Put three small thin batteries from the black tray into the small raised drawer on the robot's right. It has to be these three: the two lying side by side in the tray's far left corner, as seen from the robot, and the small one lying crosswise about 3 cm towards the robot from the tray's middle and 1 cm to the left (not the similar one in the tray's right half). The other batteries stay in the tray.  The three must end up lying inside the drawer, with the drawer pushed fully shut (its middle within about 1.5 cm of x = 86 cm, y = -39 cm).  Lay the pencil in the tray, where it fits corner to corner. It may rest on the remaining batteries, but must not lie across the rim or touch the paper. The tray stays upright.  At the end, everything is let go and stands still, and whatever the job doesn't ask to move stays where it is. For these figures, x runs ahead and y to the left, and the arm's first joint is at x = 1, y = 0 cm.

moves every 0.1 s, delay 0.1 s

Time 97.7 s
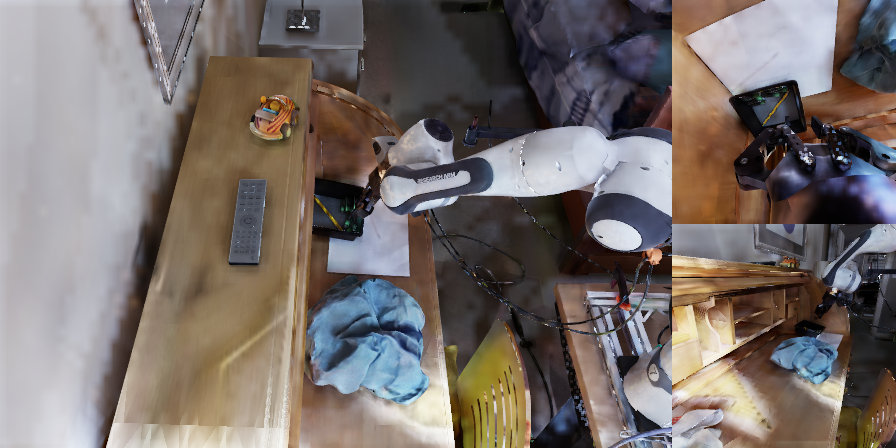C551 R511767473455589513468497405038e616658396

R498496500
R499497500
hold
hold
hold
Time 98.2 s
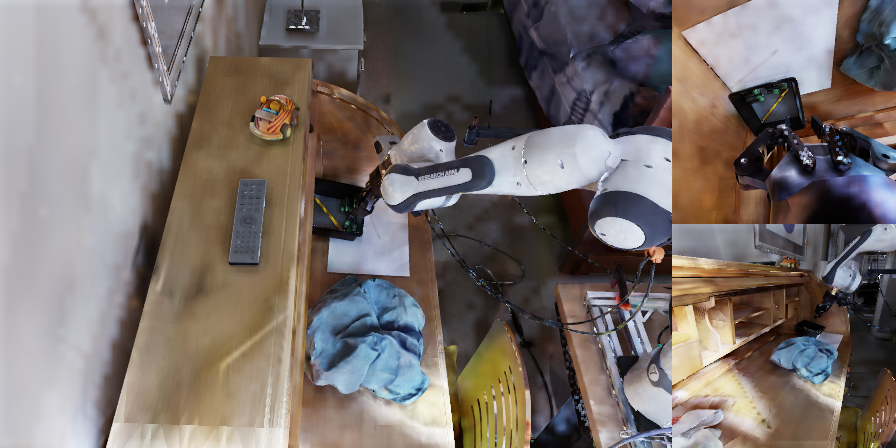C551 R511766473453588513468497405038e617658396

hold
hold
hold
hold
hold
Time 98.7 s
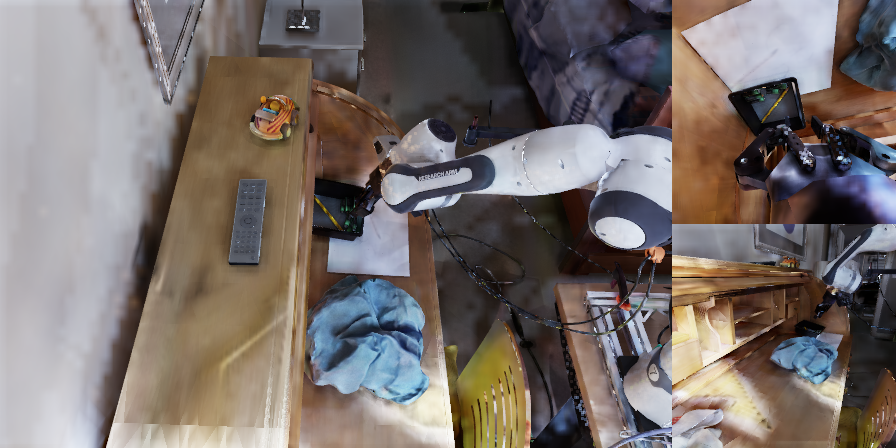C551 R511766473453588513468497405038e617657396

hold
hold
hold
hold
hold
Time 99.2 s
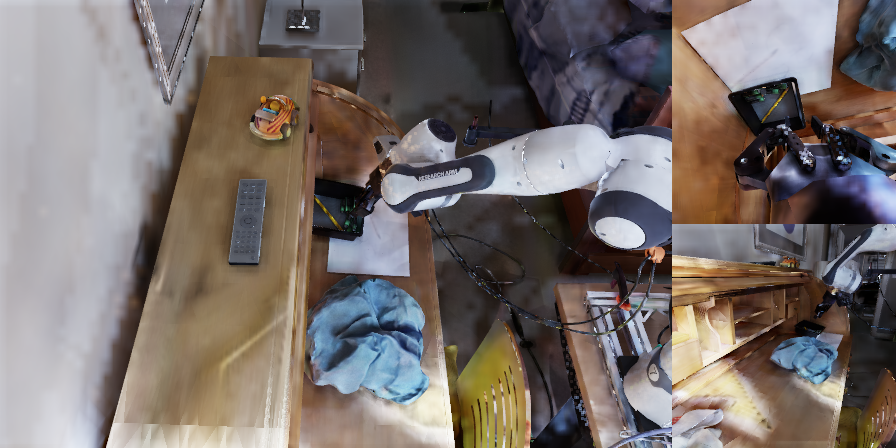C551 R511766473453588513468497405038e617657396

hold
hold
hold
hold
hold
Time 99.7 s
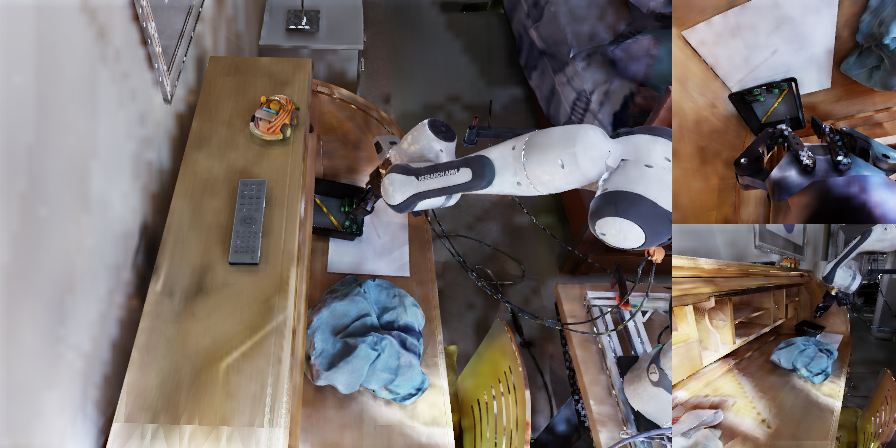C551 R511766473453588513468497405038e617657396

done
